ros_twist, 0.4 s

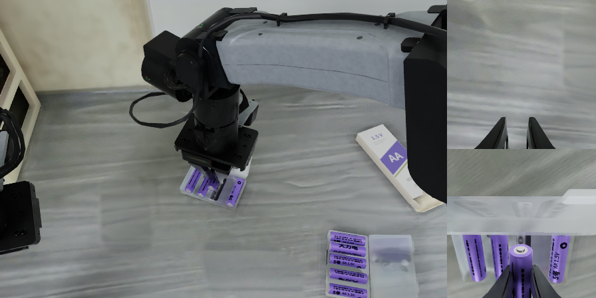R 294 37 43, 2 3 -100, -41 -91 -3, 14. L 179 280 122, 41 6 -91, 17 -99 1, 17. Camera -59 37 551, 62 -2 -79, -6 -100 -2

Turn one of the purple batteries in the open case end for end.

right_twist: {linear: {x: -0.004, y: -0.003, z: -0.033}, angular: {x: -0.07, y: 0.04, z: 0.00}}
right_gripper: {position: 0.009}
left_twist: {linear: {x: 0.000, y: 0.000, z: 0.000}, angular: {x: 0.00, y: 0.00, z: 0.00}}
left_gripper: {position: 0.018}
